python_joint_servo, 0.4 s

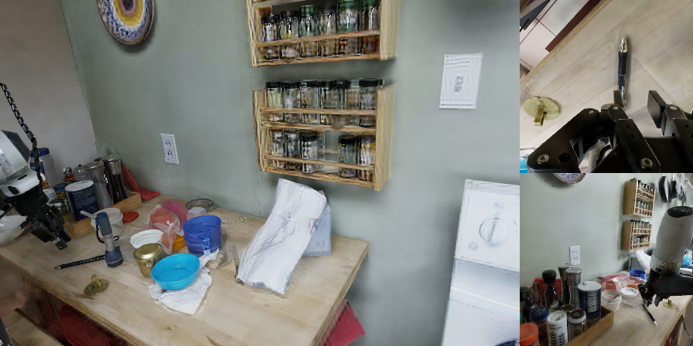R joints 14 -1 36 -153 -35 146 122, 288 275 75, 24 -23 -94, 66 75 -2, 32. Camera -57 -631 517, 77 54 -34, 55 -83 -8
arm.servo_j([0.245, -0.023, 0.633, -2.674, -0.618, 2.545, 2.128])
arm.gripper.move(0.032)

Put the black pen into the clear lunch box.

arm.servo_j([0.248, 0.049, 0.635, -2.640, -0.721, 2.544, 2.219])
